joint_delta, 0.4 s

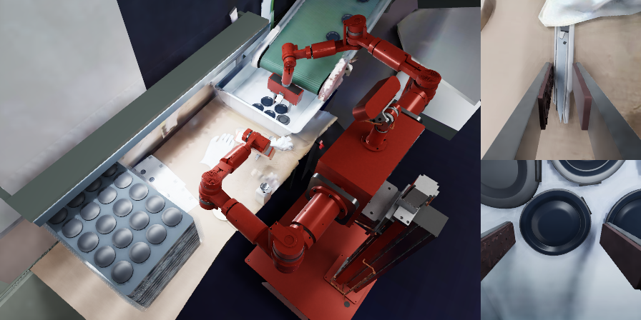R joints -4 78 -15 -54 89 75 -50, 499 -289 31, 8 -8 -99, 99 8 7, 77. L joints 5 94 17 -78 -86 48 -5, 409 -20 15, 9 -40 -91, -98 -20 0, 16. Camera -89 661 1281, 36 -40 -85, -74 -67 0

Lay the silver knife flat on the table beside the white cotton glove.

R503498502500504503497499 L498497503492508501491490
